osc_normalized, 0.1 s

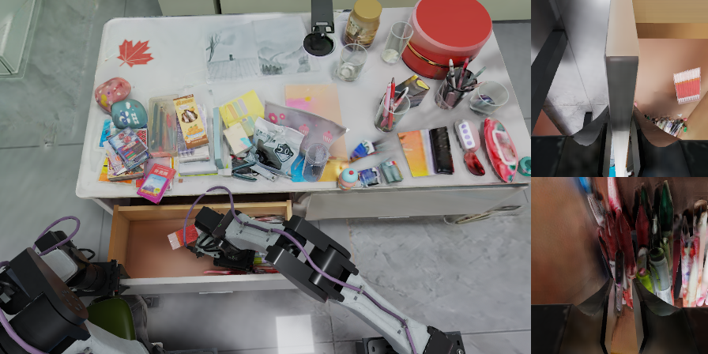R 235 89 314, -18 7 -98, 96 -23 -19, 18. L 199 395 395, 2 0 -100, 100 -3 2, 17. Camera 56 51 1362, 39 -2 -92, -6 -100 0

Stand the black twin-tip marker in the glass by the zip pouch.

[-0.003, -0.008, -0.007, 0.000, 0.000, 0.000, 0.71, 0.000, 0.000, 0.000, 0.000, 0.000, 0.000, 1.00]
